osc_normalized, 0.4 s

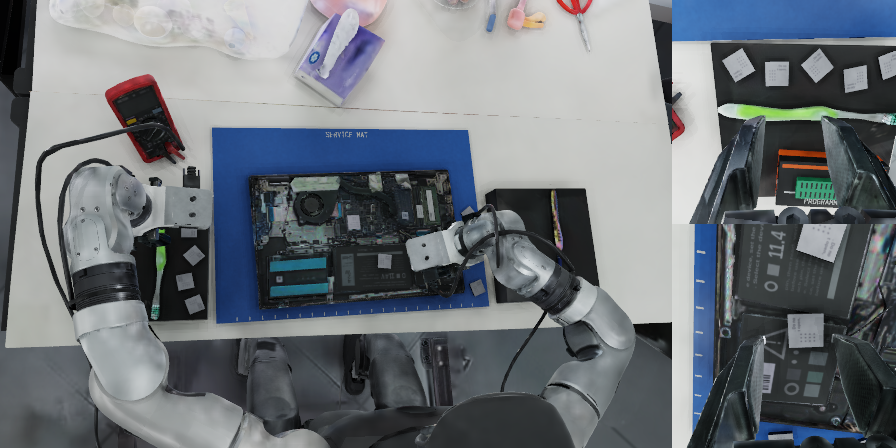R 260 -112 48, -9 25 -96, 98 21 -3, 40. L 295 289 125, -2 -25 -97, -100 0 2, 34. Camera 150 200 858, 20 -20 -96, -3 -98 19

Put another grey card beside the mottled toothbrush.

[0.002, 0.002, 0.000, 0.002, -0.005, -0.001, 0.06, 0.000, 0.000, 0.000, 0.000, 0.000, 0.000, 0.18]
